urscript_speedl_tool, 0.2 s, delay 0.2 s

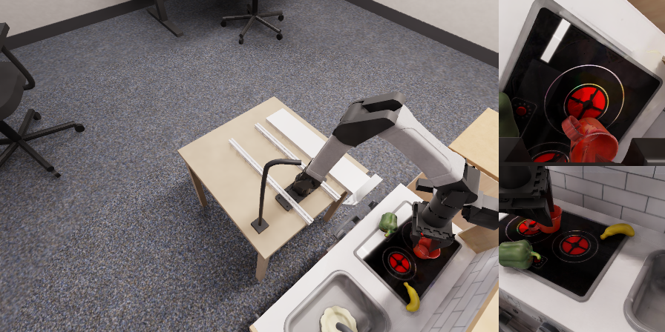R 482 697 203, 20 98 -9, 91 -22 -36, 36. Camera 743, 0 83 56, 100 0 0

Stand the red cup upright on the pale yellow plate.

speedl(in_tool([0.001, -0.003, 0.003, 0.01, 0.00, 0.00]), a=5)
rq_move(132)
